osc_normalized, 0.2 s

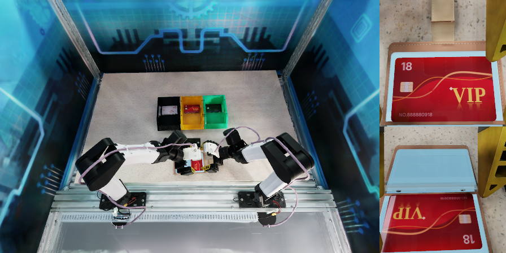R 187 -54 30, -2 87 -50, 100 4 2, 90. L 174 -2 30, 4 -63 -78, -100 -4 -2, 89. Camera -166 0 942, 50 1 -86, 0 -100 -1

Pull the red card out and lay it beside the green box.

[-0.005, -0.004, -0.013, -0.006, 0.008, -0.001, -0.94, 0.000, 0.002, -0.013, 0.004, 0.004, 0.002, -0.92]
